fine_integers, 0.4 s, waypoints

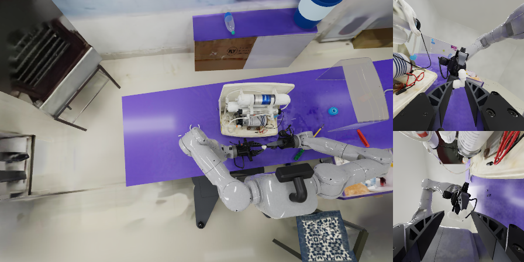R 205 -88 301, 1 100 0, 0 0 -100, 58. L 203 -63 292, 0 -100 0, -94 0 34, 31. Camera 116 353 1381, 22 -3 -98, -14 -99 0
20502,-8849,30086,-15672,27,-72,5786,20276,-6329,29191,13517,-9530,9453,3138

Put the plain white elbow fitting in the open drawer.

20407,-7401,30180,-15665,-30,-2,1584,20279,-6313,29157,13510,-9533,9451,2828
